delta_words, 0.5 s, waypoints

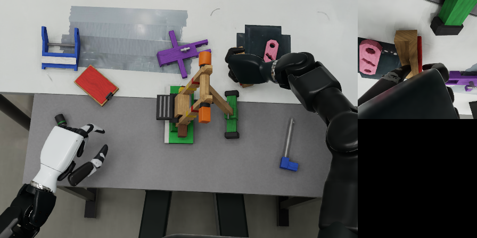R 159 1112 451, -10 87 48, -97 1 -22, 15, tips -12 77 195, -5 112 194, -15 81 136, -37 91 130, -58 103 126. L -175 1020 231, 89 33 30, -14 -43 89, 26, tips 18 59 193, 27 138 187, 33 95 136, 54 101 128, 77 112 122. Camera 1140, 0 96 26, 100 0 0

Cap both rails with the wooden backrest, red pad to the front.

R left 3 up 1 near 1 tipaway 0 close 15 L right 0 open 7t500500500i500499500
